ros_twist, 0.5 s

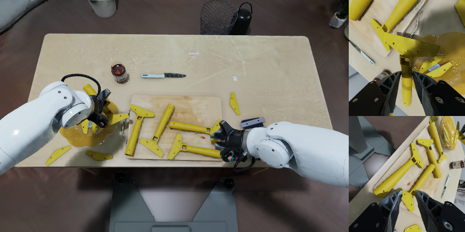R 389 -130 85, 24 49 -84, 63 58 52, 27. L 478 270 91, 38 -7 -92, -66 67 -33, 23. Camera 154 11 851, 38 1 -93, 6 -100 2

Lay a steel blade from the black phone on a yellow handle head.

right_twist: {linear: {x: -0.007, y: -0.077, z: -0.007}, angular: {x: -0.02, y: 0.19, z: -0.14}}
right_gripper: {position: 0.027}
left_twist: {linear: {x: 0.023, y: -0.116, z: 0.005}, angular: {x: 0.00, y: -0.02, z: 0.19}}
left_gripper: {position: 0.013}
